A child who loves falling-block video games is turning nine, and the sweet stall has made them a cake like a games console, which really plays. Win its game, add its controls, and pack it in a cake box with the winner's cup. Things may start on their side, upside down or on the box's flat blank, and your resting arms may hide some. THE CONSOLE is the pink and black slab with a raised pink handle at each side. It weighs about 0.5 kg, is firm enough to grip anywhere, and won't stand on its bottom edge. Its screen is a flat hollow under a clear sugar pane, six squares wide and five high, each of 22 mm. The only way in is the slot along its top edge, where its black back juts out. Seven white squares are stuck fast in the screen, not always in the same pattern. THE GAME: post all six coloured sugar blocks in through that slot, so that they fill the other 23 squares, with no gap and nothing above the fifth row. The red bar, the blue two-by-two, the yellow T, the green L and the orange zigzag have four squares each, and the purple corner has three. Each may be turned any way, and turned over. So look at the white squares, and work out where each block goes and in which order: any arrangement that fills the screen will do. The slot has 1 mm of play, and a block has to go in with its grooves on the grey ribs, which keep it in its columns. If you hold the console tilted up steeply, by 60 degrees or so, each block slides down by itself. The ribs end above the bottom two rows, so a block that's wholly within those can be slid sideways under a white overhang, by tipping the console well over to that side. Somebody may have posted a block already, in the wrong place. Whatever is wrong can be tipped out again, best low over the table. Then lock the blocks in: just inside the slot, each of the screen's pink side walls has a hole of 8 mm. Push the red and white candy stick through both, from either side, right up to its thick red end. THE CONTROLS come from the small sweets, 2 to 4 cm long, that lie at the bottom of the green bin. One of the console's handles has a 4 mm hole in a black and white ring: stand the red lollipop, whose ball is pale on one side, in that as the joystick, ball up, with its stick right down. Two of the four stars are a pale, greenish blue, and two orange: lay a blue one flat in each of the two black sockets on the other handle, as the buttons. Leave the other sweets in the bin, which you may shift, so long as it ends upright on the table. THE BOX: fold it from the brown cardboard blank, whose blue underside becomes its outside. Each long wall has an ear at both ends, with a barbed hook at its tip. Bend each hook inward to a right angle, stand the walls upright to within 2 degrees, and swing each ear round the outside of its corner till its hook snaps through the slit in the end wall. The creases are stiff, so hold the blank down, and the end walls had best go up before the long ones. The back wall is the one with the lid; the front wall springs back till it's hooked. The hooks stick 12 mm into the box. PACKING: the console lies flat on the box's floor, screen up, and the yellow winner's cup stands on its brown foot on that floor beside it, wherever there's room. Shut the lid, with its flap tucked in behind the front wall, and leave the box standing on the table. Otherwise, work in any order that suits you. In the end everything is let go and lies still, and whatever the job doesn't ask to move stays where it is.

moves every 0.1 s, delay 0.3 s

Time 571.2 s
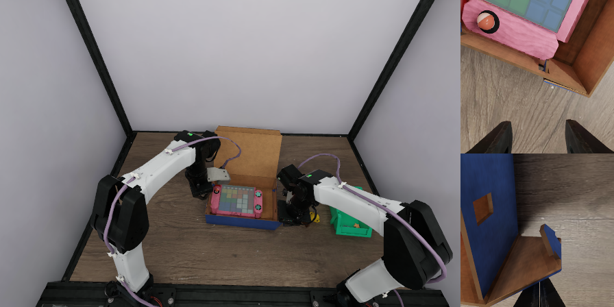C547 R548686337488599499599512491000 L478668354503600502529501404034

R505484522510500493514 L528494480502519503500
R506476522510500493508 L527499480501519504500
R505473521510500493505 L524501482500517504500
R502470520508500493522 L516511488500512504500
R501470516506500492526 L506518493500507503500
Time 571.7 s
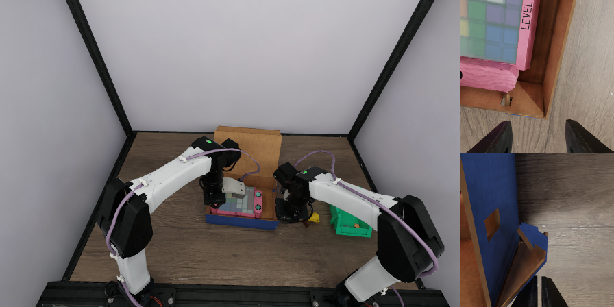C547 R548685338491600499599509491006 L489666345502600502506502400034

R500471515506500492518 L500522497500503503500
R501478513504500491500 L498524497500502503500
R503488509502500490540 L500518499501502502500
R502494510501500489540 L500512501502502502500
R500496511501500490529 L500509501502502501500
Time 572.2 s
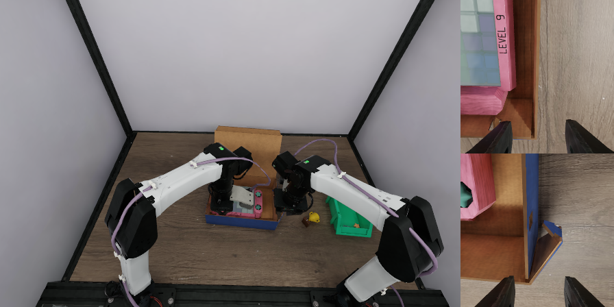C547 R545675342489599502599511491031 L494669341499600500494500400034

R499496512502500490500 L499508500
R499496512503500491500 L499508499
R498495512503500491500 L498508498501502502500
R501496512504500492500 L498508498501501503500
R503496513505500492500 L498508498501501503500
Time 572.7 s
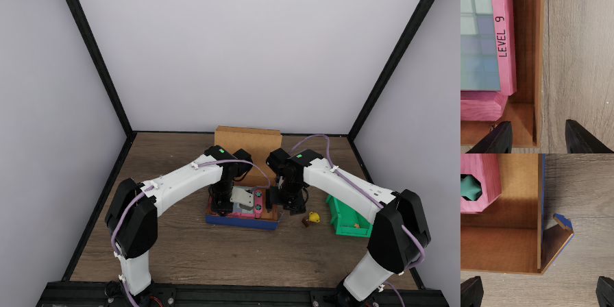C547 R542674341493600496599507491073 L494671341500600501493501400034

R506497512505500493500 L498507498
R507497513506500493500 L498507498
R506497514506499493500 L498507498
R506497514507499493500 L498507498
R506497514507499493500 L498507498
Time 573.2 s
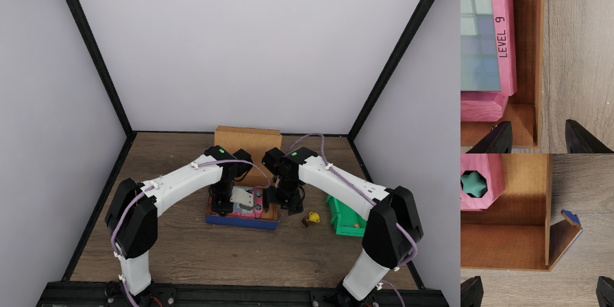C547 R541673341494600494599505490073 L494671341500600501493501400034

R506497514507499493500 L498507498
R506497514507499493500 L498507498
R506497514507499493500 L498507498
R506497514507499493500 L499505499
R506497514507499493500 L500503500
R506497513506499494500
R506499511505500494500
R507500507504500495500
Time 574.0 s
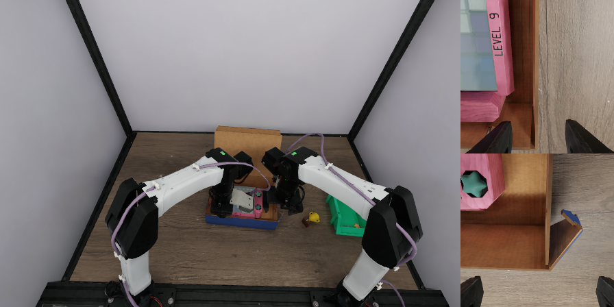C547 R541673342495600494599505491073 L494672341498600501492501400034

R507500505503500495500
R506500505503500496500
R506500504503500496500
R505500504503500496500
R505500504503500496500
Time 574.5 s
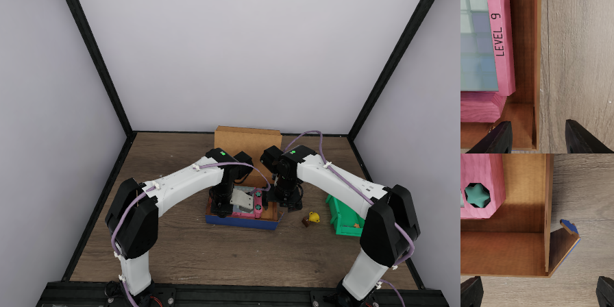C547 R541673343497600497600503491073 L494672341498600502492502400034

R505500504502500497500
R506500505502500497500
R506500505502500497500
R506500505502500497500
R505500504502500497500
R505500504502500497500
R506508503502500497500 L500509500501501500500
R507517501502501497500 L500519500
R508524501502501497500 L500524501502502499500
R508529500502501497500 L502521504502502498500
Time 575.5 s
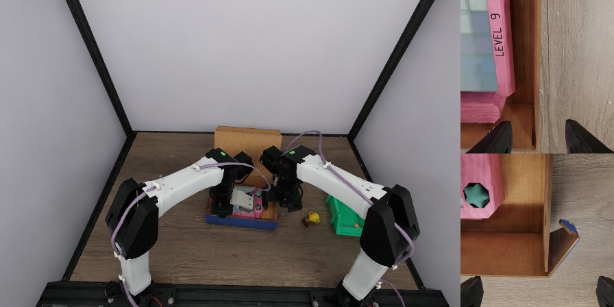C547 R541673343498600497600502491073 L494673341498600502492502400034

R506524502503501498500 L505513506503501497500
R504519505504501499500 L506510507503501497500
R503516505503501499500 L504510506502501498500
R504515505503501498500 L503510504
R504515503502500498500 L502510504
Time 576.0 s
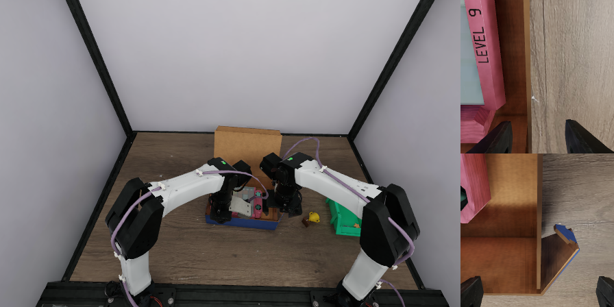C547 R542679342499600496600500491073 L493681340497600501492501400034

R505514502502500497500 L502507503
R506512501501500497500 L501504503501501499495
R506509501502500497500 L501501503501501499495
R506508501 L501500502501501499492
R506508500501501497500 L501499502501501499492
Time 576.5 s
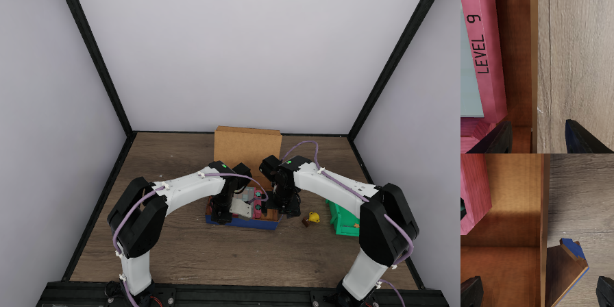C547 R542682343498600497600501491073 L494685340498600502492502400033

R507507500 L500499501501501500492
R507507500 L500499501501501500492
R507507500 L500499501500501500492
R507507500 L500499501500501499492
R507507500 L500499501500501499493
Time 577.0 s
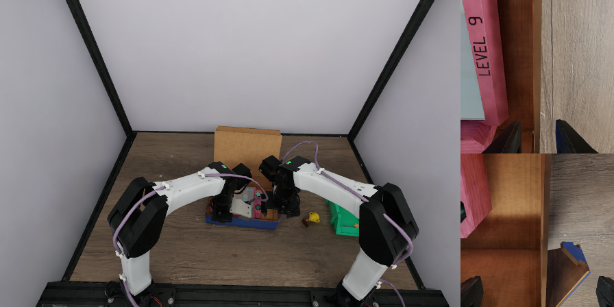C547 R542682343498600498600501491073 L494685341498600503492503400020

R506506500 L500499501500501499494
R504505501 L500498501500502500495
R504505500 L500498501500501500495
R504504500
R503503500
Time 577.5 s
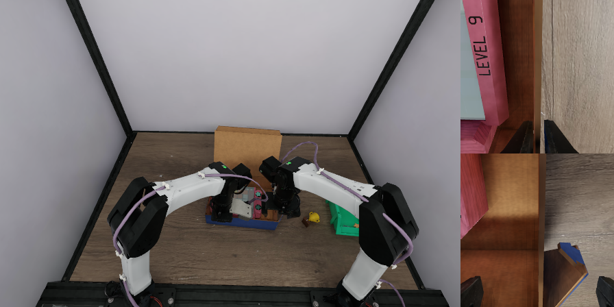C547 R542683343499600498600501491073 L494685341498600503492503400005

R503503500
R503503500 L501498499500499499506
R503503500 L500499502497499500500
R503503500 L500499505494498500500
R503503500 L500499506492498500500
R502502500 L500499506493499499500
L499499503496499499500
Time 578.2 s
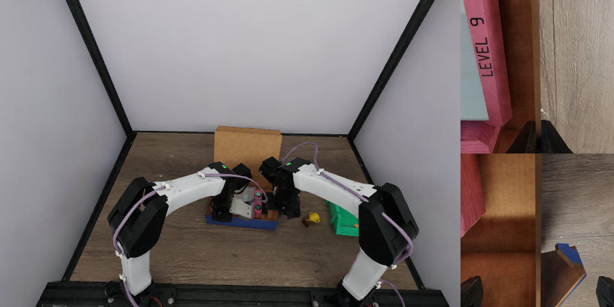C547 R542684343500600498600500490073 L494685341498600503489503401003

L499499502
L500499504
L500499504
L500499504
L500499504
L500499504
L500499503
L500499503
L500499503
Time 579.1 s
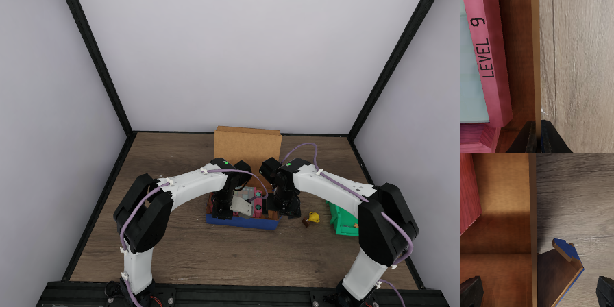C547 R543684343501600498600499490073 L494685342497600498490498401003

L500499503
L500499503
R500500501 L500499503
R500500502 L500499503
R500500502500500500460 L501499502
R499500501500499500460 L501499502
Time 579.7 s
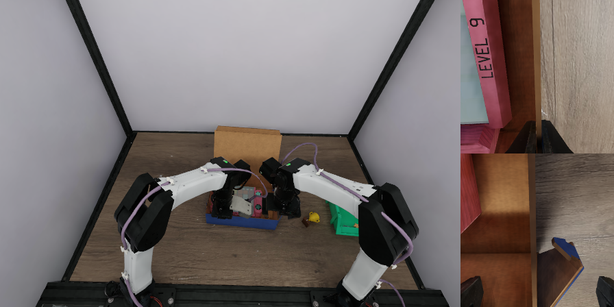C547 R543684343501600498600499490073 L494685342498600497490497401003

R499499501501499501460 L501499502
R499498501501499501477 L501499502
R498498501500499501483
R497498501500499502494
R497498500
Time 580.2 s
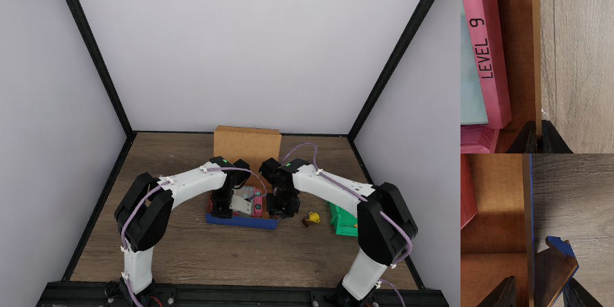C547 R544685343502600499599498490025 L494685342498600496490496401003

R497498500
R497498499
R497498499499499502486
R497498499499499502486
R499499499499500501493
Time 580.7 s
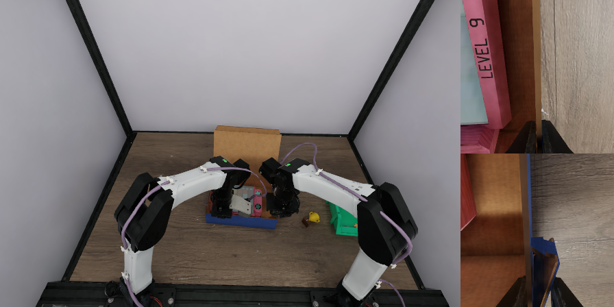C547 R543685343502600499599498490014 L494685342498600496490496401003

hold
hold
hold
hold
hold
